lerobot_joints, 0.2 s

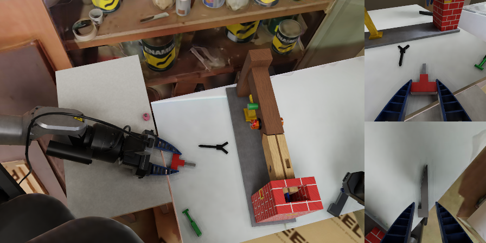R joints -73 -48 55 -64 -74 80 -67, 520 -230 55, 18 3 -98, 12 -99 -1, 37. L joints 11 66 -31 -115 -33 -15 25, 298 146 11, 52 -75 -40, -82 -57 0, 44. Camera 152 -21 775, 29 28 -91, 69 -72 0
{"right_j1.pos": -72.5, "right_j2.pos": -48.2, "right_j3.pos": 54.7, "right_j4.pos": -64.0, "right_j5.pos": -73.6, "right_j6.pos": 79.7, "right_j7.pos": -67.3, "right_grip.pos": 36, "left_j1.pos": 10.5, "left_j2.pos": 66.1, "left_j3.pos": -31.5, "left_j4.pos": -114.6, "left_j5.pos": -32.8, "left_j6.pos": -15.2, "left_j7.pos": 25.2, "left_grip.pos": 43}

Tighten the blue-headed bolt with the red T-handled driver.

{"right_j1.pos": -72.5, "right_j2.pos": -48.2, "right_j3.pos": 54.7, "right_j4.pos": -64.0, "right_j5.pos": -73.6, "right_j6.pos": 79.7, "right_j7.pos": -67.3, "right_grip.pos": 35, "left_j1.pos": 10.5, "left_j2.pos": 66.1, "left_j3.pos": -31.5, "left_j4.pos": -114.6, "left_j5.pos": -32.8, "left_j6.pos": -15.2, "left_j7.pos": 25.2, "left_grip.pos": 56}
